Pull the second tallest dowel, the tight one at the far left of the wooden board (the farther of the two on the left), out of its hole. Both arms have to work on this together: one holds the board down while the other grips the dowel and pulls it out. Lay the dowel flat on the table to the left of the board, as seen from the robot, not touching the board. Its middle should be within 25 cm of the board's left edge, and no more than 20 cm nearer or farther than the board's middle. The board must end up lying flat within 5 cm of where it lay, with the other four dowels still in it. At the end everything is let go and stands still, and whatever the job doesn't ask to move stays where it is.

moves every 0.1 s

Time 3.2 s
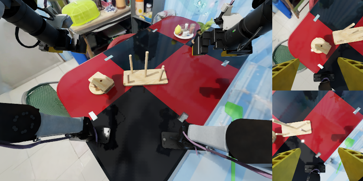C559 R568566329501587549600501495094 L430563337506590543600497493094

R495506508498499502460 L505504504502504498460
R490513515496498503460 L510508509505507495460
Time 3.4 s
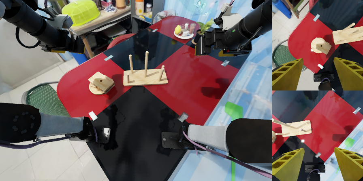C559 R567567329501588548600501496065 L430564337506591542600497492065

R484521524494497505460 L517512514509512492476
R479525530493497506460 L523509518513515490500
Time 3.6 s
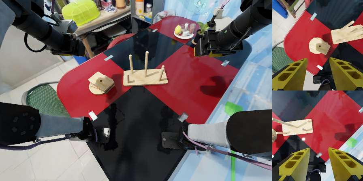C559 R564571332498590544600504498036 L432569338512590541599493488053

R482521528494499506460 L522502518515515491500
R481521529495499506473 L523499521517516490500
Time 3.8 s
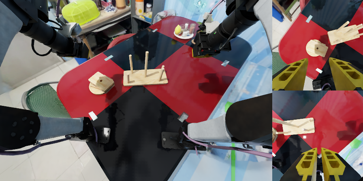C559 R562575336495592539600506500005 L435571340519588544598489481052

R480520530495499507490 L524500523517517490500
R480516529497499506500 L522500521516515490500
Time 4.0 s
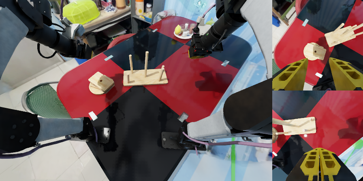C559 R559580340492594534600509500000 L438574342526585547595486473052

R479517530497498507500 L522501521516516490500
R478518531496498507500 L524500522517517489500
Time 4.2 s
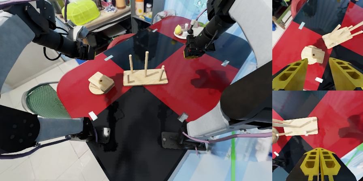C559 R556583344489594531599511501000 L441576345533581548593482467052

R479515528497498507500 L522498519517516490500
R477518529496498508500 L523498520517516489500
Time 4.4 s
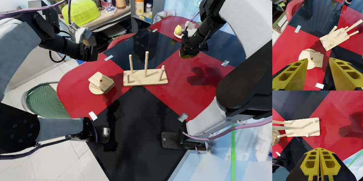C559 R553587348486595528599514502000 L444579347540577550589480460052

R475520528495498508500 L524499521518517488500
R477517526496498507500 L522498519516516489500
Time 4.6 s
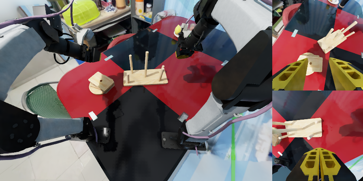C559 R550590352483595524599517503000 L447580349547572551585478453052

R475521526495498508500 L523500520516517489500
R474522525494498508500 L524502521517517489500
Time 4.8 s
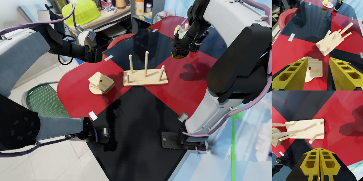C559 R547594356480596521598520504000 L450582352554567551581477446052

R476519523495498508500 L522503518515516489500
R474522523494498508500 L524503518515517489500
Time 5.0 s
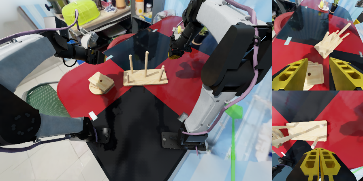C559 R544598360477596518597523504000 L452585354560562551576475440052

R472524521493497508500 L525501519517518488500
R474521519493498508500 L524500517516517489500
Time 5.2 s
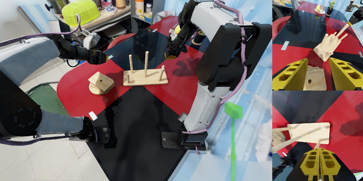C559 R541602364474595515597525505000 L454587357566557550571475435052

R472525517491497508500 L527502515516518488500
R471527514490497509500 L528501515517519488500
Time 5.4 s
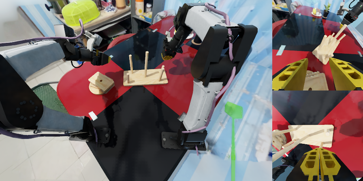C559 R537606368471595512596528506000 L457589359571551548566475429052

R474524512491498508500 L526500513516518489500
R471527508489497508500 L526501513516518489500
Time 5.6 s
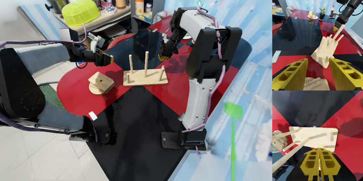C559 R534610371468594508595532507000 L461592362577546545559476423052

R470528507489497508500 L527501513517519488500
R472525506490497508500 L525501510516518489500
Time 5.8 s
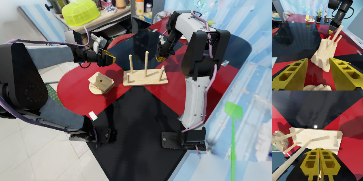C559 R530614373465594505594534507000 L464594364582539542553477418052

R470528502488497508500 L526503509516519488500
R470528499488498508500 L525501508516518488500
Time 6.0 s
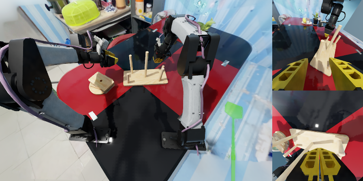C559 R526619375462593502592537508000 L467596367586534538546479414052

R470527498488498508500 L525501507515518488500
R473524493489498507500 L524502505514517489500
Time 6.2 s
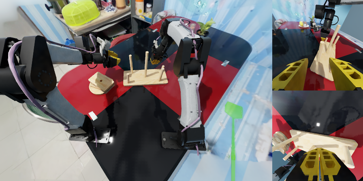C559 R522623376460592498591540508000 L470598368590528533539482410052

R478519492490499506500 L522501504514516489500
R482514490491499505500 L520499503512515490500
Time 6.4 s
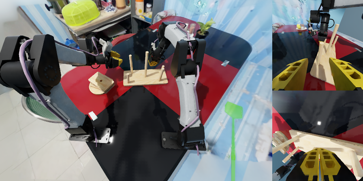C559 R519626376458591494590542507000 L473600370593522529533485407052

R485510492493499505500 L517498501511514491500
R487508492493500504500 L513495499509511493500
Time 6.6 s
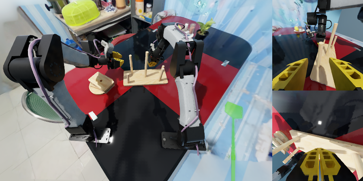C559 R518627376457590493590543507000 L475602370595518525528487405052

R490507492494500503500 L512494499508510494500
R492505493494500503500 L511494500507509494500
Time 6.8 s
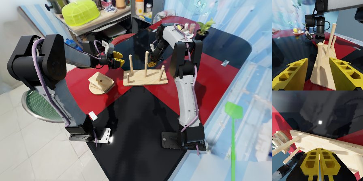C559 R517628376456590493590544507000 L476602370596516523525490404052

R494504493495500503500 L512497500506509494500
R494504493495500502500 L511498500506509494500
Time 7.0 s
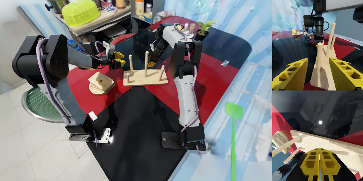C559 R517628376456590493589544507000 L478603371597513521522491403052

R495505492495500502500 L511497500506509495500
R495505492495500502500 L509495499505508496500
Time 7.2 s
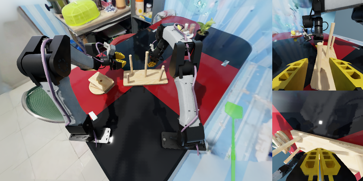C559 R517627376456589492589545507000 L479604371598512519520492402052

R495505492495500502500 L507493499504506497500
R496505493495500501500 L505492499504505497500
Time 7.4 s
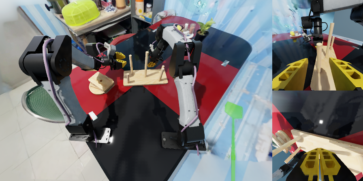C559 R516628375455589491589546506000 L479603371598511518519493402052

R498504495497500500500 L504493499503504498500
R500502497 L504494499502504498500
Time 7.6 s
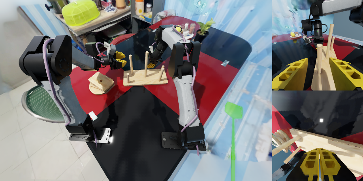C559 R515629373455588488589546505000 L479603371598510518518494402052

R501498500 L503496498501504498500
R501497501 L503497499501504498500
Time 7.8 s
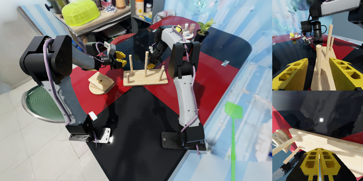C559 R515630373455588487589546504000 L480602371598509516516494402052

R501496502 L502498499
R501496502
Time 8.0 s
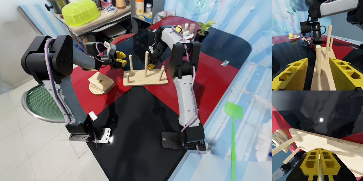C559 R515630373455588487589546504000 L480602371599508514515494401052

R501496502
R500495503
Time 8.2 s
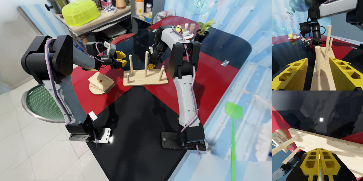C559 R515630373455588487589546504000 L480602371599508514514494401052

R500494503
R500494503
R501494503
R501494502
R500495502
R500495502
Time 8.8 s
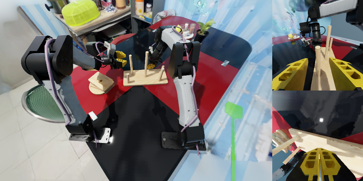C559 R515630373455588488589546504000 L480602371599508514514495401052

R501495502
R501497501
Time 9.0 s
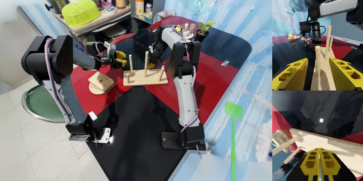C559 R515629373455588489589546505000 L480602371599508514514495401052

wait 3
R490502498499500500500 L503502501
R479506496 L506503502
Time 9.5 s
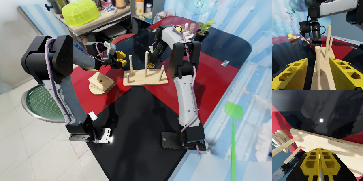C559 R515629374455588489589546504000 L481602371599508513514495401052

R470510495498499499500 L511505502
R465515493 L514507504
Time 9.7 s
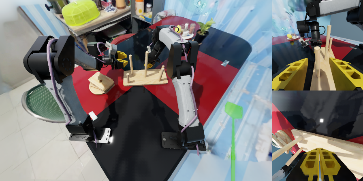C559 R510629373455589488589546505000 L483602371599507512513494401052

R470520493497499499500 L515508505
R479525495496501499500 L515508505
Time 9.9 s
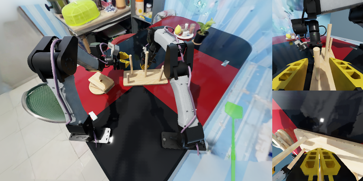C559 R504630372455589488589546507000 L486604371599508511512494401052

R490526497496502499500 L512507505501497501500
R495528497495501499500 L510506505501497501500
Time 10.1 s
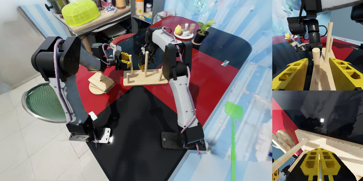C559 R503631372455589488589546506000 L488605371599508511512494401052

R500538495494501498500 L505504505501497501500
R503545494494500497500 L501503505500497500500
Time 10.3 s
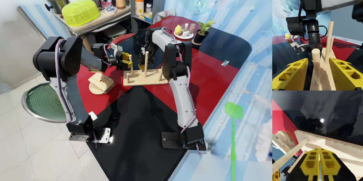C559 R502632372455589489589546506000 L489605371599508512512495401052

R505549493493500496500 L499502504
R507548492493500495500 L499501503
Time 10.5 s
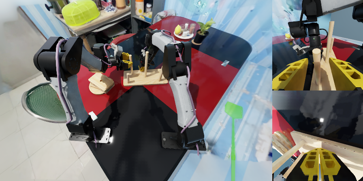C559 R503635372456589488589545506000 L489605371599508512513494401052

R508546493493500494500 L499502503
R509547491492500493500 L499502502
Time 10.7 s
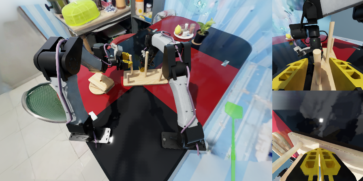C559 R503637372457589488590544506000 L489605372599508513513495401052

R509546490491500493500 L499503502
R510548489491500493500 L499502501
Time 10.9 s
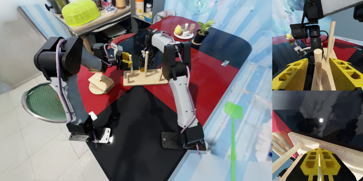C559 R503637372457589488590544506000 L489605372599508514514495401052

R511551488490500492500 L499502500
R512553488490500491500 L500502499
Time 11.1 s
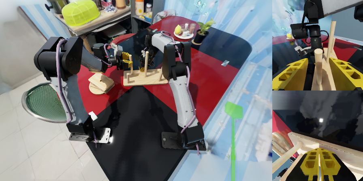C559 R503637372457589488590544506000 L489605372599508514514495401052

R513556487490500491500 L500502499
R513558487489500490500 L500502499
R513558487489499490500 L500502498
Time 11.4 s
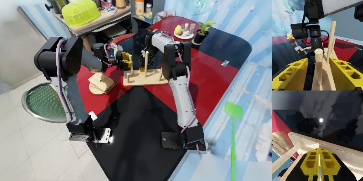C559 R503637372457589488590544506000 L489605372599508514515495401052

R513558487489499490500 L500502498
R513558487490499490500
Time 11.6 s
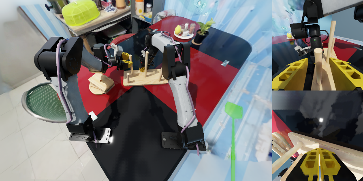C559 R503637372457589487590544505000 L489605372599508514515495401052

R513558487490500490500
R513558487490500490500
R513558487490499490500
R513558487490499490500
R513558487490499490500
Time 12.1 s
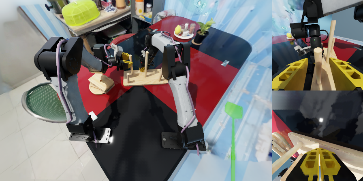C559 R503637372457589487590544505000 L489606372599508514515494401052

R516563486490499489500 L500499500500500500460
R517566485490499488500 L500499500500500500460
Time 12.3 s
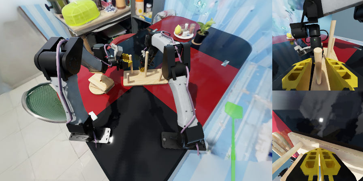C559 R503637372457589487590544505000 L489606372599508514515494401024

R519570485490499487500 L500499500500500500467
R519569485490499487500 L500499500500500500485
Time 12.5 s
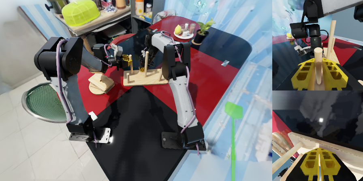C559 R503637372457589487590544505000 L489606372599508514515494401014

R519569485490499487500 L500499500500500500486
R519569485490499487500 L500499500500500500486
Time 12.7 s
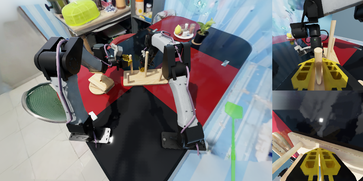C559 R503637372457589488590544506000 L489606372599508514515494401014

R519569485489499487500 L500499500500500500486
R519569485489499487500
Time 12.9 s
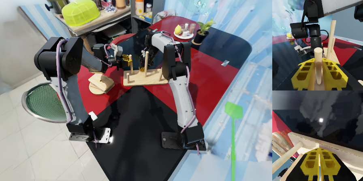C559 R503637372457589488590544506000 L489606372599508514515494401014

R519569485489499487500
R518569485489499487500
R518569485489499487500
R519569485489499487500
R519569485489499487500
R519569485489499487500
R518569485489499487500
R518569485489499487500
R500500500500500500500 L500500500
hold
R501503500
R501503500
R503516499499500498500
R505526498498500497500
R506529497498500496500
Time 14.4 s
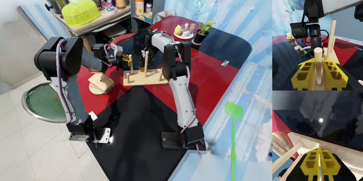C559 R503637372457589488590544506000 L489606372599508514515494401014

R508536495496500494500
R510540494495499493500
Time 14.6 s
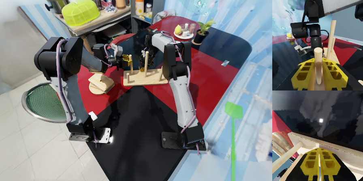C559 R503637372457589488590544506000 L489606372599508514515494401014

R511544493494499492500
R512547492493499491500
R513550491493499490500
R515552490492499490500
R516555490492499489500
R517557489492499488500
R517560488491499488500
R517559488491499488500
R518559488491499488500
R517559488491499488500
R517559488491499488500
R517559488491499488500
R517559488491499488500
R517559488491499488500
R517559488491499488500
R517559488491499488500
R517559488491499488500
R517559488491499488500
R517559488491499488500
R517559488491499488500 L501484500508502499490
R517559488491499488500 L501468500515503498490
R517559488491499488500 L502454499523505497490
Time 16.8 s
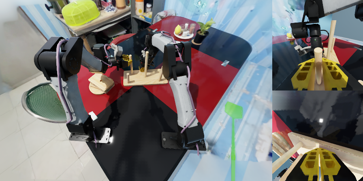C559 R503637372457589488590544506000 L489606372599508514515494401014

R517559488491499488500 L502439498531507497490
R517559488491499488500 L503425495538508496490
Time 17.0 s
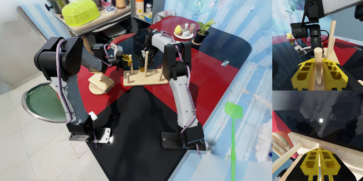C559 R503637372457590488590544506000 L489605372599508514515495401014

R517559488491499488500 L503426495538508497490
R517559488491499488500 L503427495537508497490
